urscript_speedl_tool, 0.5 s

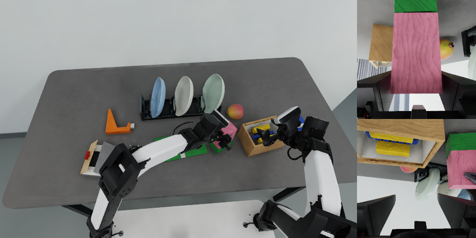R 337 688 419, -38 57 73, -89 1 -46, 73. L 188 742 428, 67 59 45, -56 0 83, 52. Camera 878, 0 83 55, 100 1 0

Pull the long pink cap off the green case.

speedl(in_tool([0.002, 0.091, 0.049, -0.36, -0.06, -0.18]), a=5) # right
rq_move(44) # right
speedl(in_tool([0.114, 0.100, -0.162, 0.27, 0.01, 0.20]), a=5) # left
rq_move(147) # left
